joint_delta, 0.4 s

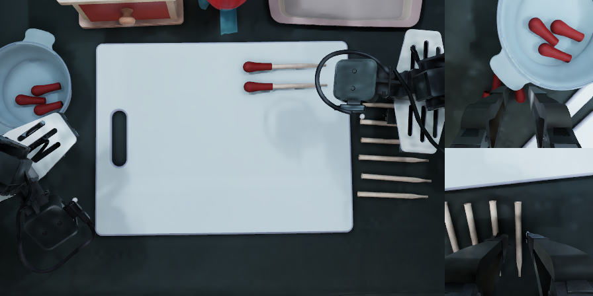R joints 7 -12 58 -2 41 15, -26 -261 19, -1 3 -100, 99 -11 -1, 15. L joints -23 -2 46 3 47 30, -86 232 22, 3 1 -100, 56 -83 1, 24. Camera -129 -5 714, 7 -2 -100, -2 -100 2

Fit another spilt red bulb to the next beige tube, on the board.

R502525492501504494487 L499521493501502498484
